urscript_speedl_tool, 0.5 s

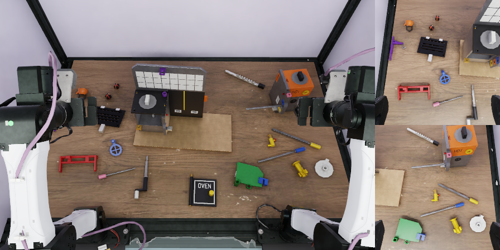R 340 618 418, 0 78 63, 100 -1 1, 97. L -286 615 414, 1 77 64, 100 -2 1, 96. Camera 979, 1 86 51, 100 -1 0

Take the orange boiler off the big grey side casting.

speedl(in_tool([0.005, 0.005, 0.027, 0.02, -0.02, 0.00]), a=5) # right
rq_move(105) # right
speedl(in_tool([0.000, 0.000, -0.001, 0.00, 0.00, -0.01]), a=5) # left
rq_move(1) # left
